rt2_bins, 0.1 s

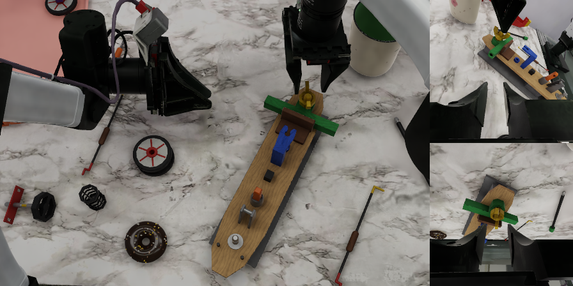R 371 -108 119, 0 0 -100, 7 -100 0, 36. L 357 63 99, 8 -99 -10, -88 -12 45, 25. Camera 1 -1 697, 41 6 -91, 4 -100 -5

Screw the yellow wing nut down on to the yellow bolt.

0 128 128 127 128 128 127 151 128 128 128 128 128 128 183
